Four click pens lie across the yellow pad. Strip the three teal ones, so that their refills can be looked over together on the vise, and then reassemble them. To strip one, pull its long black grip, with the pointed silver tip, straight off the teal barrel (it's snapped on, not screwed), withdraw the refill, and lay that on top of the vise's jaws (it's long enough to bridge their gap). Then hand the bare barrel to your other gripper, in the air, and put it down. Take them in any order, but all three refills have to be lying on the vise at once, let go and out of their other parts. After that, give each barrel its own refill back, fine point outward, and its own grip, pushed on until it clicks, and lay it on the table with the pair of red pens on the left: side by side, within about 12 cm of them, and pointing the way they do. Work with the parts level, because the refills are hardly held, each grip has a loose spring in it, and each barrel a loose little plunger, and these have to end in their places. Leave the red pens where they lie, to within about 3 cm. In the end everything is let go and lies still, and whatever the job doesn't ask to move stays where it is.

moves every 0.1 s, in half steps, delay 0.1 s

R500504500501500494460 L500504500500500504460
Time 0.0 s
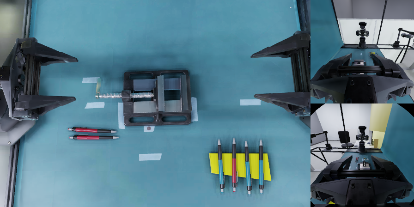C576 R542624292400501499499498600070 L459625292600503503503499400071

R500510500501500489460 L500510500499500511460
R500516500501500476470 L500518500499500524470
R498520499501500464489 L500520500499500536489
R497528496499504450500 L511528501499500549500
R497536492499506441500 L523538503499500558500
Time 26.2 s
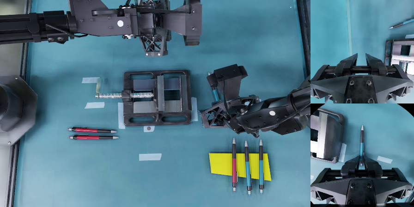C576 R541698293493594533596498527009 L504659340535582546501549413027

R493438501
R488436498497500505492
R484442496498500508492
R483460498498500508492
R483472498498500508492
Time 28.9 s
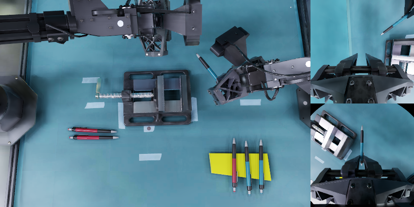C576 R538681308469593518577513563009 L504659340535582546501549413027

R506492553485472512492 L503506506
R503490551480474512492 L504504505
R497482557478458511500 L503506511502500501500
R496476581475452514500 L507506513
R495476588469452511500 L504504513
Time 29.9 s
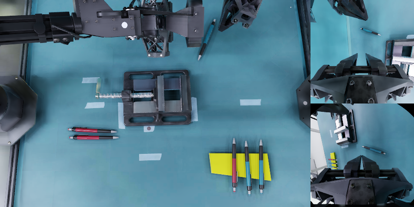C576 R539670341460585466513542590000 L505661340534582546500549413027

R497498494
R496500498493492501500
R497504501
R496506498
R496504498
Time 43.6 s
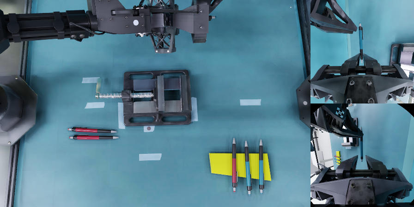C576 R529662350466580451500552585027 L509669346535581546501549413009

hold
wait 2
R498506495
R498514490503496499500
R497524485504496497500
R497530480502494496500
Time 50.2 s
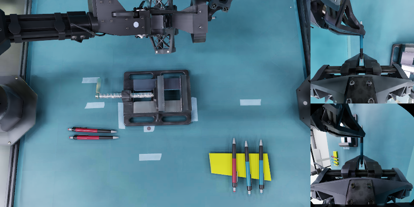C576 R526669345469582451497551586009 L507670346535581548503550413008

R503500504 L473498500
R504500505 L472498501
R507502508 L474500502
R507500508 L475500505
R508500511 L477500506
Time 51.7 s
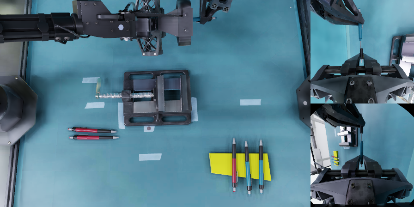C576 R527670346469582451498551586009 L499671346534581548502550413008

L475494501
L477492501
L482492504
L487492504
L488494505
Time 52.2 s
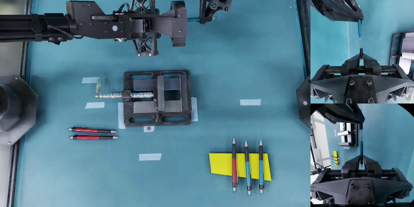C576 R527670346469582451498551586009 L497671345534581547502550413008

L490492506
L488494505
L493494505
L496498503
hold
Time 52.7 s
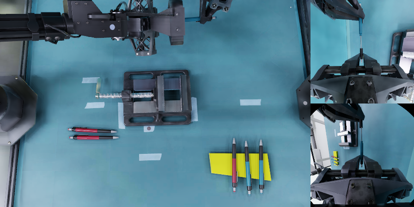C576 R527670346469582451498551586009 L496670346534581548503550413008

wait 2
L504500502
L508500502
L519500503
L531500505
L538506501
L541506503
L537504499
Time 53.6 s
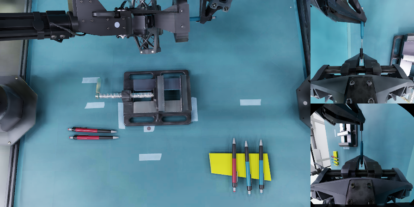C576 R527670346469582452498550586009 L500670347533581548505549413008

L530502498
L513502496
L501502494
L489504494
L482502495
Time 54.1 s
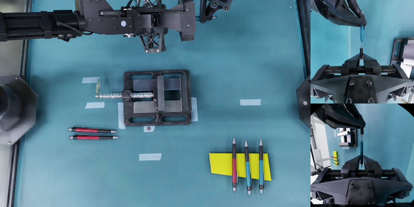C576 R527670346469582452498550586009 L501671347533581548505549413008

L482496495
L481498497
L487500500
L488500501
L487500500
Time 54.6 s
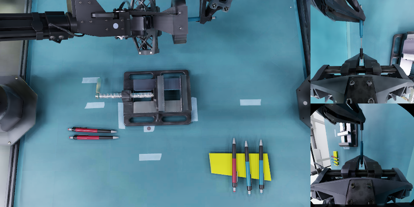C576 R526670346469582451498551586009 L497671346534581548503549413008

L484498501
L488498501
L495502502
hold
hold
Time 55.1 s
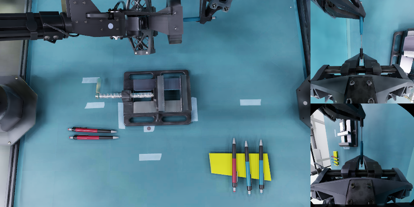C576 R526670346469582451498551586009 L495670346534581548503550413008

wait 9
L498498499
L492502498
L483500498
L476500499
L458500499
L443502497
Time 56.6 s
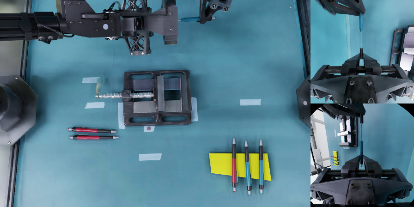C576 R526670346469582451498551586009 L491670346534581548503550413008

L436506501496500498492
L437512504494500499492
L456534511479502501492
L472556519468504501492
L485574528456502498492
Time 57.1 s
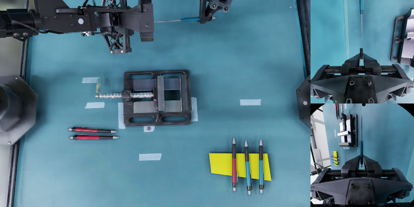C576 R526670346469582451498551586009 L480673348536585539502541409008

L492588532449500498492
L503586533445498497492
L509582534446496495492
L510564523457496496492
L510546516468498497492
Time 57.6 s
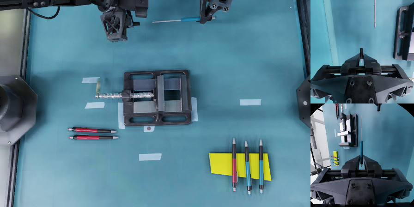C576 R526670346469582451498551586009 L477689355536593510500510401008

L512526504483500498492
L512516499491502500492
L510508498
L509508496
L507506499
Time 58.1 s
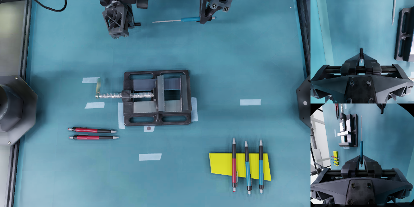C576 R526670346469582451498551586009 L477693356536593501502500400008

L507508499
L507504499
L504504497
hold
hold
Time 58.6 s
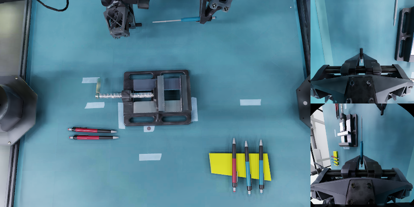C576 R526670346469582451498551586009 L478694356536593499500499400008

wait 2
L500502500
L500508500
L500510500
L500512500
L499512497
L498512499
L497512496
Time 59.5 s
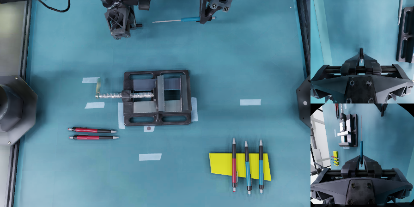C576 R526670346469582451498551586009 L479696356537593500500499400008

L496514498
L496512498
L496516495
L495516497
L496514495
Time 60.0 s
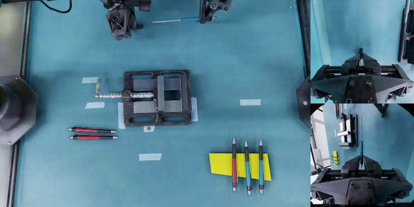C576 R526670346469582451498551586009 L479697357537593500500500400008

L494514495
L500500500
L500500500500500500492
L498504499
hold
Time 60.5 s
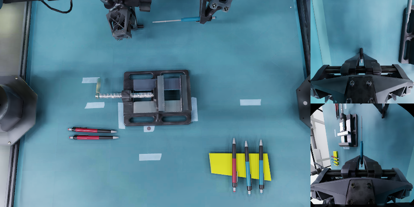C576 R526670346469582451498550586009 L479697357537593500500500400008

hold
L497504496
L496504498500500500514
L499502497500500500512
L497502496499500502509
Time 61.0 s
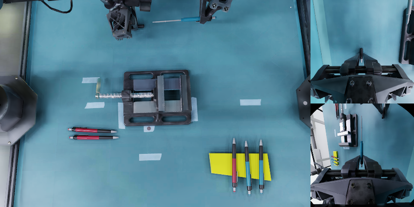C576 R526670346469582451498550586009 L480697357538593500500500400015

L496502495
L495502497
L497502496
L499488497
L496476498
L497442501
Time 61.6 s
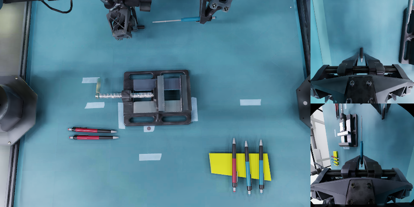C576 R526670346469582451498550586009 L479697356536593499500499400019

L504408502
L508380506505500496505
L510370507505500494505
L522368496516498495500
L532368485527498496500
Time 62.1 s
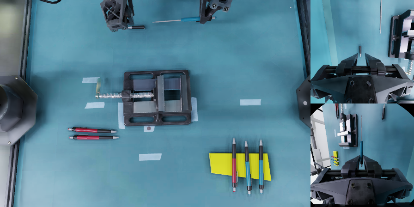C576 R526670346469582451498550586009 L478678356535594500502500400024

L553390462541500499500
L567406449550502499500
L571438446557502498500
L571458449560502497500
L562478462550502499500
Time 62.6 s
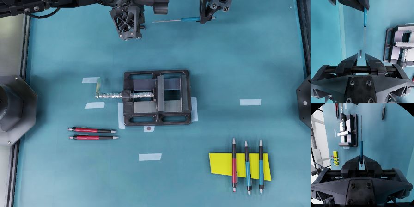C576 R526670346469582451498550586009 L491664345533589533505533406024

L550494474542504501500
L531506496526502502500
L519504507513502500500
L512498511506500497500
L512492508
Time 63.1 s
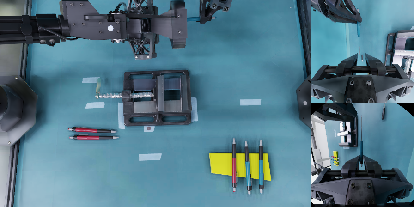C576 R526670346469582451498550586009 L496666341532582547502548413024

L509490509
L505492507
L508490506
L507490504
L507492504
